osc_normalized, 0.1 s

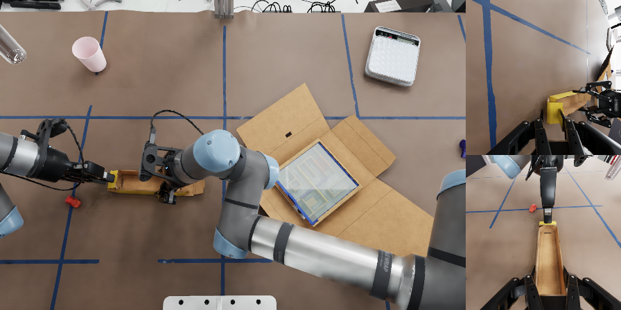R 396 163 19, 2 54 -84, 100 -5 -1, 56. L 403 299 38, -3 -62 -79, -4 -79 62, 35. Camera 189 -20 792, 35 -1 -94, -1 -100 1

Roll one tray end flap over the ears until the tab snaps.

[0.000, 0.000, 0.000, 0.000, 0.000, 0.000, -0.27, -0.002, -0.025, 0.001, 0.000, 0.000, 0.000, 0.40]
